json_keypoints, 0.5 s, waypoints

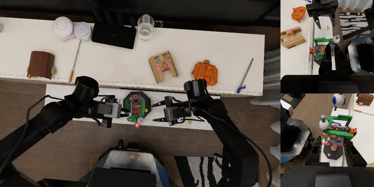R 347 -90 203, -24 91 -35, 97 25 -1, 45. L 340 11 253, -8 -85 -53, -100 3 9, 10. Camera 384 -34 870, 5 1 -100, 8 -100 -1
{"right": {"points": [375.4, -198.2, 245.5, 315.5, -97.7, 203.6, 378.4, -81.5, 202.6]}, "left": {"points": [349.0, 112.7, 316.4, 325.1, 11.5, 254.7, 354.9, 10.4, 252.0]}}

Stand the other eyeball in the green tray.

{"right": {"points": [375.3, -198.2, 245.4, 315.0, -97.8, 203.5, 378.7, -81.4, 202.5]}, "left": {"points": [339.7, 107.6, 307.7, 309.3, 8.2, 247.0, 328.9, 4.6, 246.3]}}
